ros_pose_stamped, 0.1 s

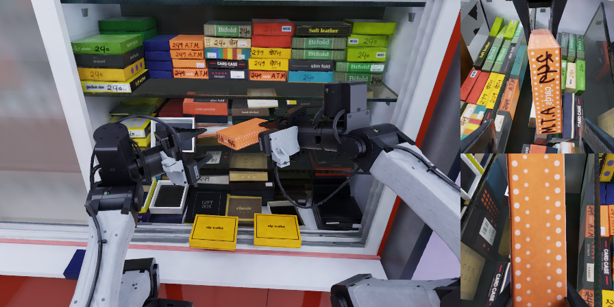R 216 -26 386, 55 80 -24, 12 20 97, 28. L 159 107 374, 57 -82 10, -9 -19 -98, 59. Camera -383 -9 664, 87 9 -49, 11 -99 0
right_pose: {position: {x: 0.2159, y: -0.0257, z: 0.3862}, orientation: {x: 0.228, y: 0.753, z: 0.588, w: 0.187}}
right_gripper: {position: 0.0282}
left_pose: {position: {x: 0.1594, y: 0.1073, z: 0.3743}, orientation: {x: -0.259, y: 0.617, z: -0.726, w: 0.157}}
left_gripper: {position: 0.0591}

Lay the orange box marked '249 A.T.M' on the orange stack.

right_pose: {position: {x: 0.2128, y: -0.0263, z: 0.3939}, orientation: {x: 0.219, y: 0.750, z: 0.594, w: 0.195}}
right_gripper: {position: 0.0000}
left_pose: {position: {x: 0.1594, y: 0.1073, z: 0.3743}, orientation: {x: -0.259, y: 0.617, z: -0.727, w: 0.156}}
left_gripper: {position: 0.0596}
